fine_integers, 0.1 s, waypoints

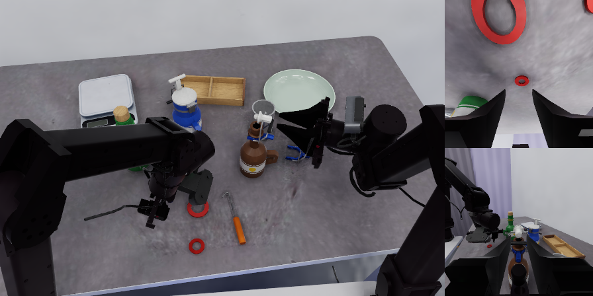R 334 -154 192, 36 93 7, 93 -36 1, 29. L 267 131 34, 14 34 -93, -95 30 -3, 46. Camera -117 14 717, 60 -6 -80, -10 -100 0
33353,-15407,19167,-14115,-9738,-15199,2883,26741,13128,3446,-16688,22650,2764,4562

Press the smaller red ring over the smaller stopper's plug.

33422,-15406,19180,-14136,-9676,-15233,2984,26481,13144,3639,-16598,22762,2888,4488
